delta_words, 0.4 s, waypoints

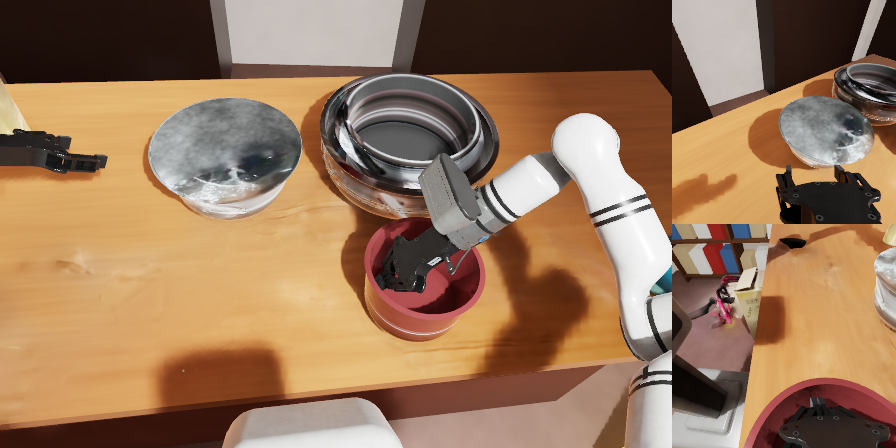R 105 595 356, -59 80 -10, -14 2 99, 4. L -319 460 464, 37 64 67, 87 0 -49, 62. Camera 686, 5 79 61, 100 -6 0

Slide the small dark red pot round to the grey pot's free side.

R left 87 up 5 near 10 cw 1 tipleft 1 close 1 L right 0 tipaway 0
